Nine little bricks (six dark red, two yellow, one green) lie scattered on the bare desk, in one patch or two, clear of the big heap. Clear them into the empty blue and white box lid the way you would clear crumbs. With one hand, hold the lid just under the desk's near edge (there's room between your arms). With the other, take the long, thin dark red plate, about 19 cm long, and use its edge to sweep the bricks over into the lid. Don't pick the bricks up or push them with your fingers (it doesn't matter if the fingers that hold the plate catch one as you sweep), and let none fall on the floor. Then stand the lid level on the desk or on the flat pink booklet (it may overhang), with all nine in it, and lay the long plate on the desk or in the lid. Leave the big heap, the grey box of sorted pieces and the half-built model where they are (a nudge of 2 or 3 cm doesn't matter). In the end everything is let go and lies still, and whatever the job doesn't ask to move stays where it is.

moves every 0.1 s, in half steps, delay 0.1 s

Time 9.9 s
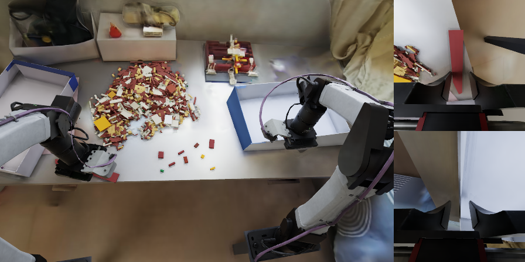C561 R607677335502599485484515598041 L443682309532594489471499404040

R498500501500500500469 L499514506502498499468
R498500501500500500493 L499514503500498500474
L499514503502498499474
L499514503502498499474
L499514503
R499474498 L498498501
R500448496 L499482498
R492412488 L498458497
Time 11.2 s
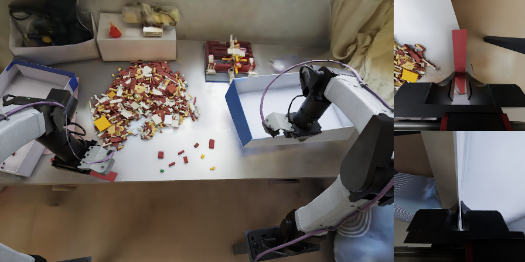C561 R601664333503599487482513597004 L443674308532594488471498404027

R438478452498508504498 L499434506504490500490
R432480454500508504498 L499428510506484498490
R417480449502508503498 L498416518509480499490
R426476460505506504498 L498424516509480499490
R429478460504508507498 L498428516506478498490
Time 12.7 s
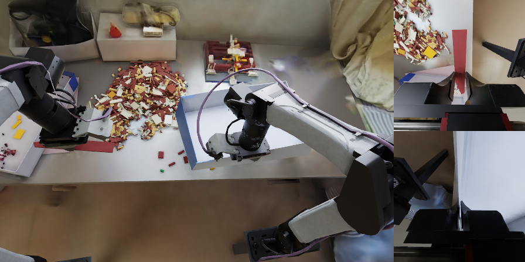C561 R561663314507599485480516597004 L443650315533595499497500400027

R427486469503508508498 L498458518503476498490
R428486470504512509498 L496466517501478497490
R422486472504512509498 L495470515501480497490
R406488466505510508498 L495466518501480497490
R419488474504508509498 L495468515503482498490
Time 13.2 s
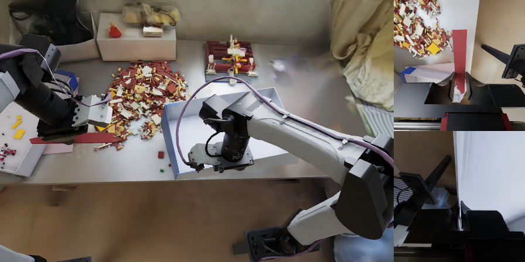C561 R549663306508599485479516597004 L443644317533595502507499400027

R423488469504510509498 L496476512503486498490
R423488462504512509498 L494482509503488498490
R412488452504510509498 L495484510503490498490
R423488462503508512498 L495484510506492498490
R428490459503510512498 L494484513506492498490
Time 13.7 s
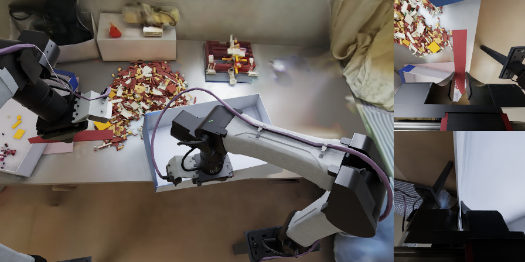C561 R536664297509599486479515596004 L443643317533595502510498401027

R430490450502512511498 L494484513506492498490
R420490440502510511498 L494484513506492498490
R430490450502508511498 L494484513506492498490
R436490446500510512498 L494484513506492498490
R439490439499512510498 L494484513506492498490
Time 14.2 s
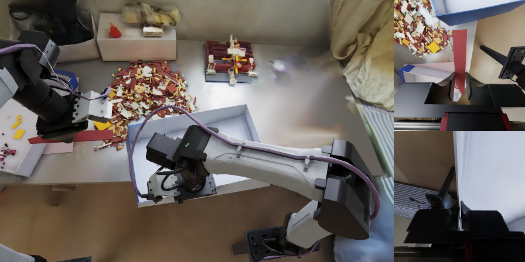C561 R527664287508599487479514597004 L443643317533595502511498401027

R433490426499510510498 L496486512506494498490
R442490440499510510498 L498490508503496498490
R447490437499510510498 L500494504
R450490430499512510498 L500496504
R446492416499510510498
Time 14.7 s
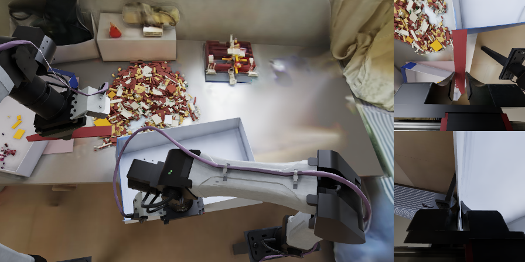C561 R520665275508599487481514597004 L442641318533594505513500401027

R453490431499508510498
R457490430499510510498
R461490425498512511498
R461492411498512511498
R464492426497510509498
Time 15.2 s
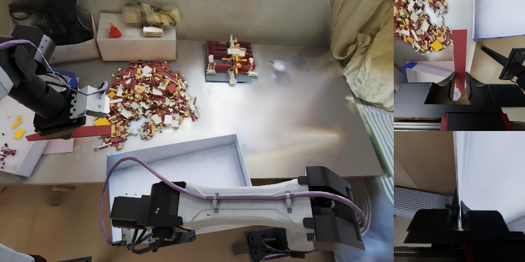C561 R515667261508599489482513598004 L442641319533594505514501401027

R465492425497510509498
R468490428497512509498
R472490423497510509498
R472488428497508509498
R474488445497510509498
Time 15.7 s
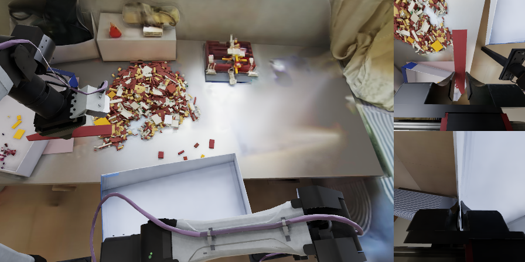C561 R513668248507599489483512598004 L442641319534594505514500401027

R476488456495510508498
R478488459495508508498
R478486462495506508498
R478486462495504508498
R479486464495504508498
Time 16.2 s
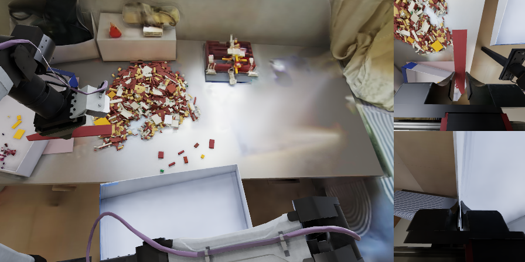C561 R512668242507599489486512598004 L442641319534594505514500401027

R480486465495504508498
R481486467495504508498
R480486470494504509498
R481486474494504509498
R481486479495504508498
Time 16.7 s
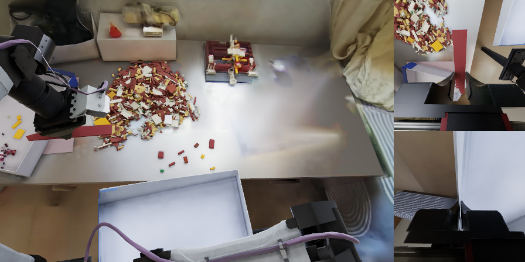C561 R512669238507599489487511598004 L442641319534594505514500401027

R482486480495502508498
R484486482495502508498
R482486483495502508498
R482486483495502508498
R482486483495502508498
R483486485495500508498
R483486485495500508498
R483486485495500508498
R483486485495500508498
R483486485495500508498
R484486486495500508498
